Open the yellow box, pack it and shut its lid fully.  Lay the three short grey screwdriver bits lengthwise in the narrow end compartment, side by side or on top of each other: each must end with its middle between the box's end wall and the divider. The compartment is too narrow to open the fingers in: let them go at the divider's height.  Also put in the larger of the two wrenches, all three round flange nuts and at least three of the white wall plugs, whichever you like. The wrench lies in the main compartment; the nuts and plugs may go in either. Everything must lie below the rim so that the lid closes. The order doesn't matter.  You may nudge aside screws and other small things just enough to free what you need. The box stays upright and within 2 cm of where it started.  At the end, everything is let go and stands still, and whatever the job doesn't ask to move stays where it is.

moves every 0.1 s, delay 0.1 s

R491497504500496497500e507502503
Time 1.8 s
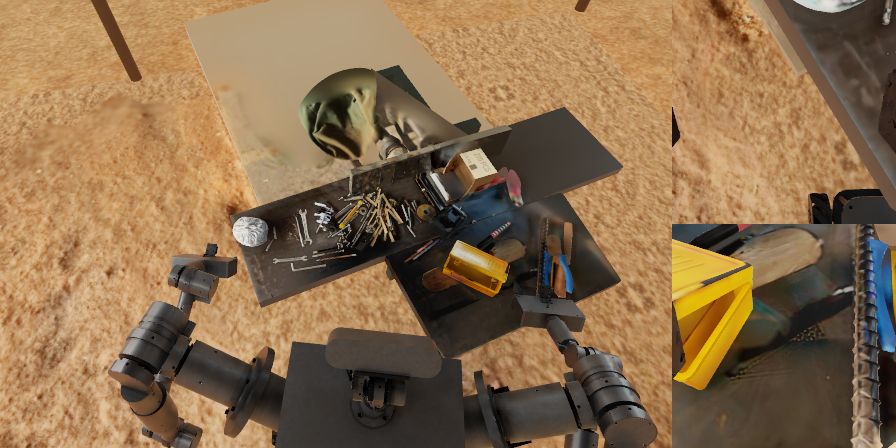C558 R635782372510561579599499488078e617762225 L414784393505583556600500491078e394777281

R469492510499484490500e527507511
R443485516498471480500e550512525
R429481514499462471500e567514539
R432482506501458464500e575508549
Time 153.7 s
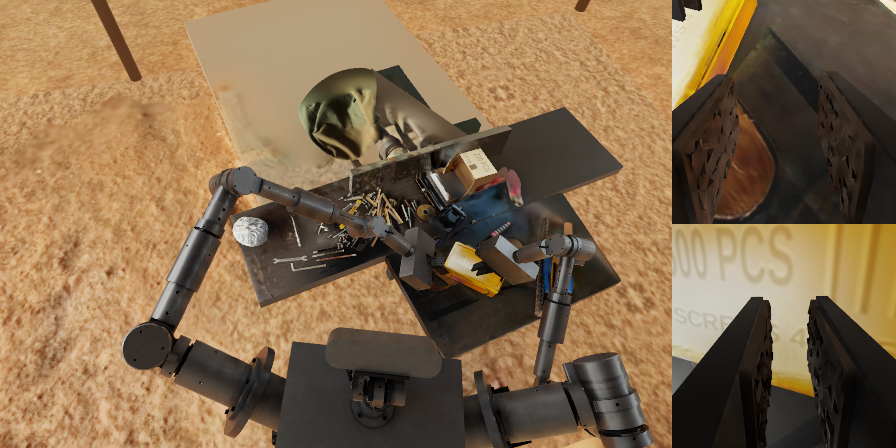C558 R604796392462590521578543454012e627778301 L575785377568572486481499402029e447680386

R502487499500500500523
R503487499500500500523
R505488498500500500506
R505488497
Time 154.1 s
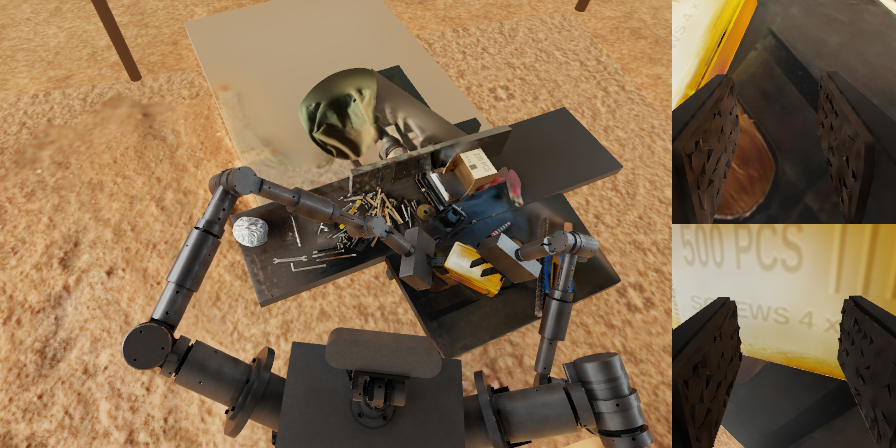C558 R604792391462590521578543455035e628778303 L575785377568572486481499402029e447680386

R505489497
R506489497
R506488497
R505488498
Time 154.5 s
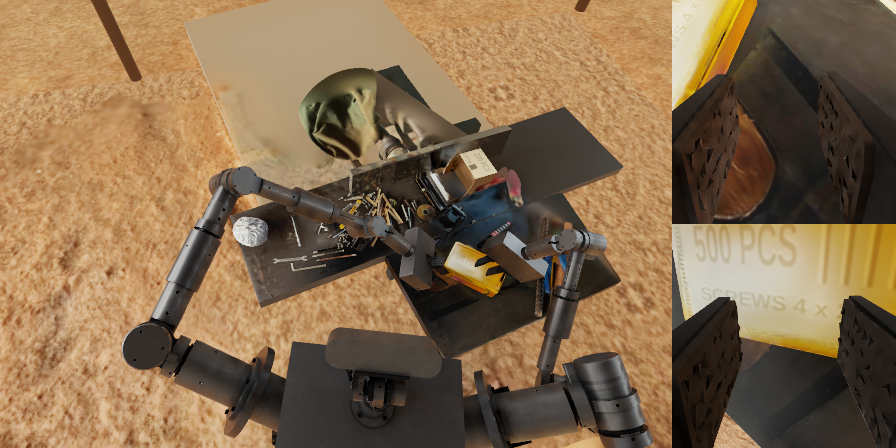C558 R606787390462590520578543455035e629777305 L575785377568572486481499402029e447680386

R503493499
R501498500
hold
hold
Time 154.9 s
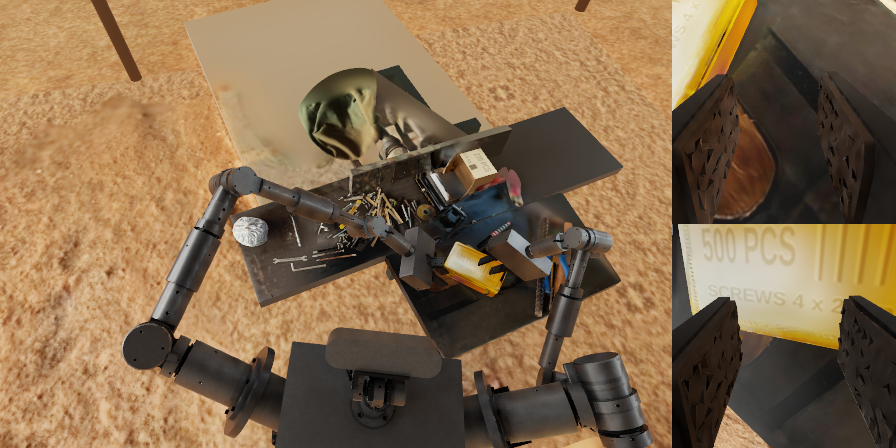C558 R607785390462590521578543455035e630776306 L575785377568572486481499402029e447680386

hold
hold
hold
hold
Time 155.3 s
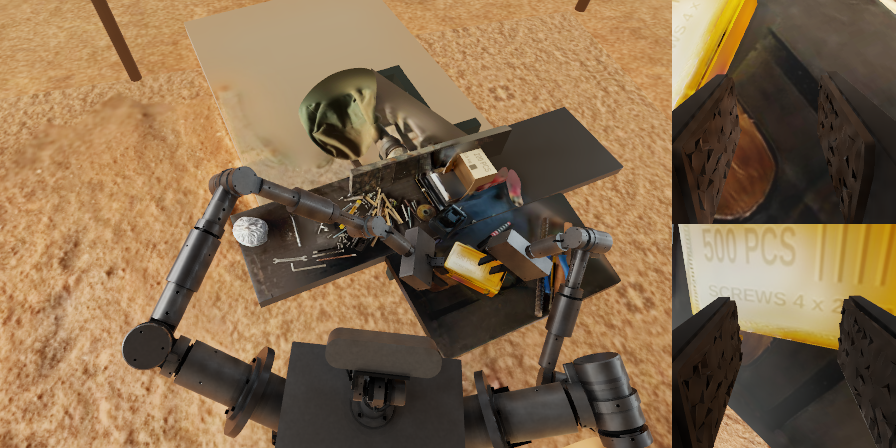C558 R607785390462590521578543455035e630776306 L575785377568572486481499402029e447680386

hold
hold
hold
hold
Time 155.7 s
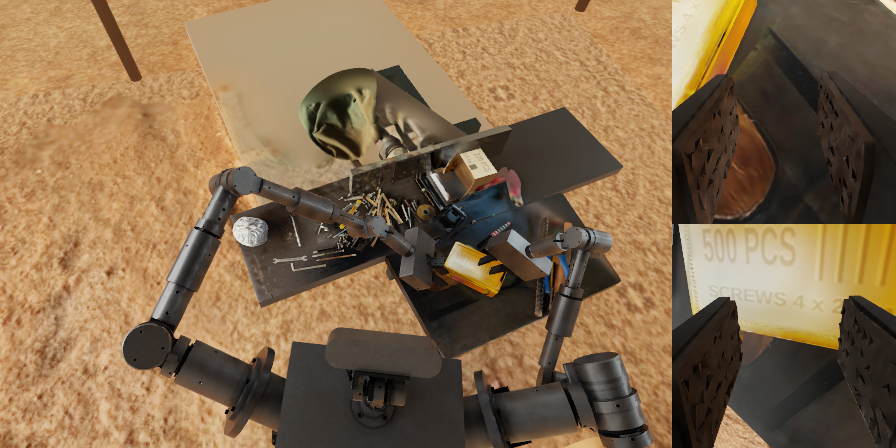C558 R607785390462590521578543455035e630776306 L575785377568572486481499402029e447680386

hold
hold
hold
hold
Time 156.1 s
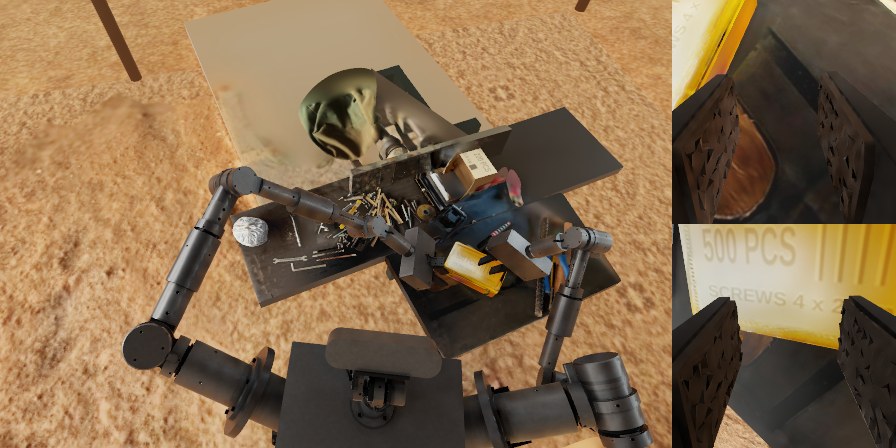C558 R607785390462590521578543455035e630776306 L575785377568572486481499402029e447680386

done
